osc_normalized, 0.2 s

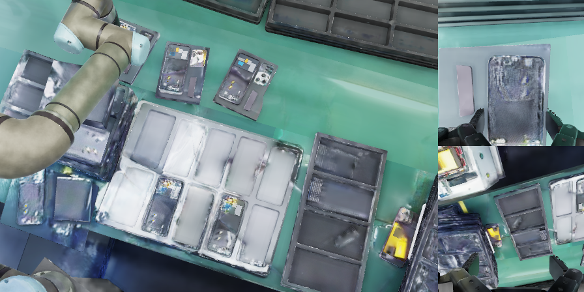R 374 -327 422, 47 0 -88, -2 100 -1, 88. L 680 574 31, -1 0 -100, -17 98 1, 77. Camera 295 -78 1383, 22 15 -96, 58 -82 0

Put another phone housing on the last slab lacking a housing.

[0.000, 0.000, 0.000, 0.000, 0.000, 0.000, -1.00, 0.007, -0.011, 0.142, 0.000, 0.000, 0.000, -0.77]
